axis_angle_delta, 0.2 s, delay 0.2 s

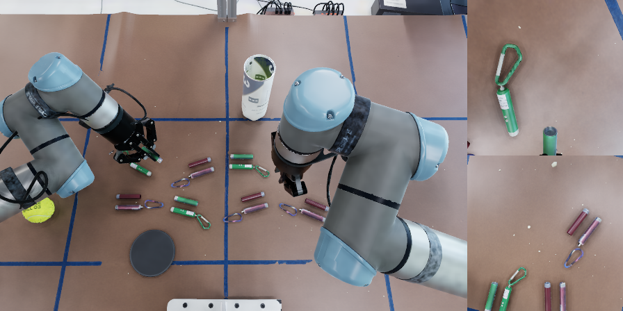R 373 -130 182, 0 -1 -100, -97 -24 0, 22. L 466 181 63, -18 -38 -91, 81 -58 9, 11. Camera 186 -20 795, 35 -1 -94, -2 -100 1

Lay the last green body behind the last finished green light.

right position: 0.0 0.0 0.0; gripper: 2.3
left position: 0.1 2.4 0.9; rotation: 0.31 0.62 0.73 7.7; gripper: 0.0
